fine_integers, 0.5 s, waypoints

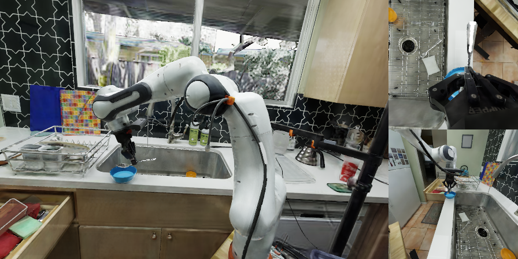R 567 25 92, -29 -22 -93, -67 74 4, 5. Camera -113 492 505, 58 -77 -28, -77 -63 10
56662,2509,9169,10098,-25838,1432,489

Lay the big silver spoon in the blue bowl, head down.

57517,3266,9772,8888,-25665,1996,0
